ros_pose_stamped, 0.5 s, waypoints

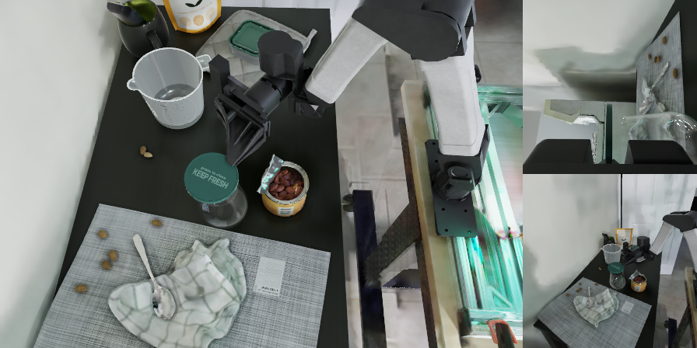R 396 33 132, 58 81 -2, 2 -4 -100, 5. Camera 325 349 703, 4 -46 -89, -100 -8 0
pose: {position: {x: 0.3958, y: 0.0333, z: 0.1324}, orientation: {x: -0.686, y: 0.204, z: -0.227, w: 0.660}}
gripper: {position: 0.0049}

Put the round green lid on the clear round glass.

pose: {position: {x: 0.3865, y: 0.0385, z: 0.1140}, orientation: {x: -0.685, y: 0.223, z: -0.206, w: 0.662}}
gripper: {position: 0.0010}
